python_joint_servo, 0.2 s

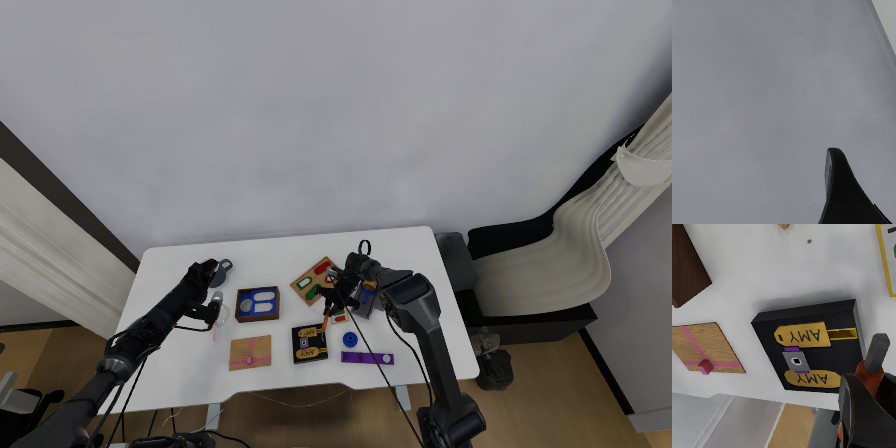R joints 20 135 -85 37 54 10, 344 -56 112, -22 44 -87, -28 -88 -38, 12. L joints 2 75 -36 58 -24 60, 379 229 373, 87 -34 -36, -22 40 -89, 32. Camera -44 -66 1058, 61 -4 -79, -9 -100 -2
right.servo_j([0.343, 2.356, -1.488, 0.646, 0.939, 0.168])
right.gripper.move(0.012)
left.servo_j([0.033, 1.308, -0.626, 1.021, -0.415, 1.041])
left.gripper.move(0.032)

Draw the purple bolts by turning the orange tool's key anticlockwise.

right.servo_j([0.338, 2.309, -1.549, 0.837, 0.999, 0.343])
right.gripper.move(0.000)
left.servo_j([0.015, 1.551, -0.684, 1.187, -0.632, 1.186])
